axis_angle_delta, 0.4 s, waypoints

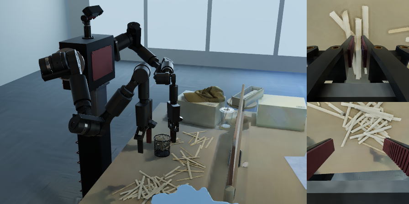R 446 -434 181, 0 2 -100, -1 -100 -2, 86. L 446 0 23, 1 1 -100, 64 -77 0, 13. Camera 943 -1675 885, -32 88 -34, 94 35 0

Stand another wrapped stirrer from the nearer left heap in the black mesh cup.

right position: 0.0 0.0 0.0
left position: 0.2 0.0 -0.3; rotation: -0.11 -0.99 -0.01 0.3; gripper: 1.1
